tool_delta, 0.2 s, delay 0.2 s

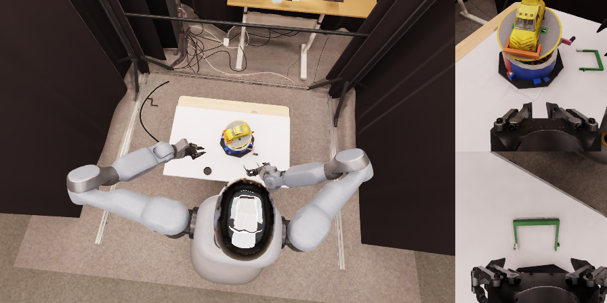R 180 1320 342, -19 87 45, -92 -1 -38, 103. L -119 1239 414, 57 77 28, 44 0 -90, 23. Camera 1400, 1 95 31, 100 -1 0

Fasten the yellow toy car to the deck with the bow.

R515500516500499498499 L500500500500500500501
